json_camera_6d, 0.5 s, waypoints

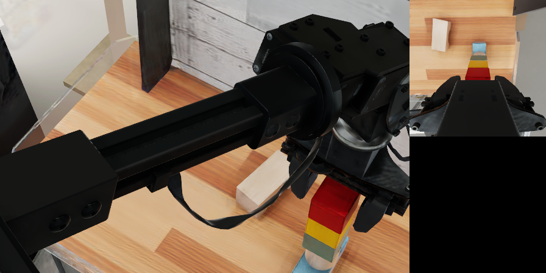R 101 46 526, -1 56 83, 84 46 -30, 46. Camera 609, 0 -55 -83
{"arm": {"position": [0.101, 0.046, 0.526], "rotation": [0.548, -0.692, 0.470, 0.836, 0.459, -0.300], "gripper": 0.046}}

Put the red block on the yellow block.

{"arm": {"position": [0.081, 0.025, 0.492], "rotation": [0.550, -0.707, 0.444, 0.835, 0.457, -0.307], "gripper": 0.046}}
